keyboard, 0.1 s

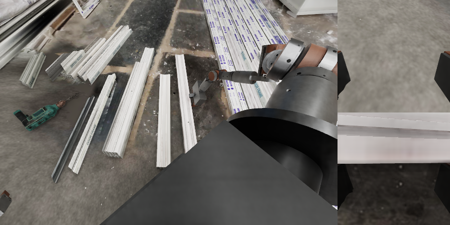R 176 904 715, -26 96 13, -4 -15 99, 72. L -721 762 70, -48 67 56, 76 1 64, 72. Base. Head -40 56. Camera 943, 0 83 56, 100 0 0

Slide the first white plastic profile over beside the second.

R> a3 s1
